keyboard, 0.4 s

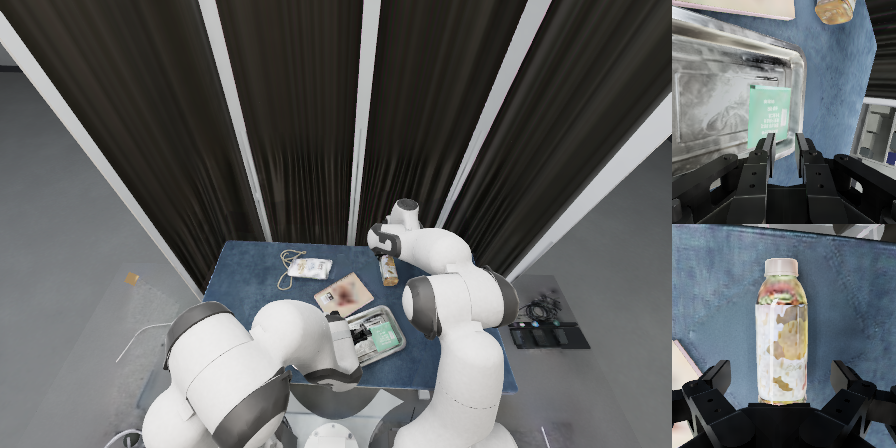R 240 1025 673, -1 100 0, 100 1 7, 85. L 113 1022 355, 67 66 34, 59 -75 29, 18. Camera 1133, 1 77 64, 100 -1 0

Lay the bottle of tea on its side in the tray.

R> f1 L> r1
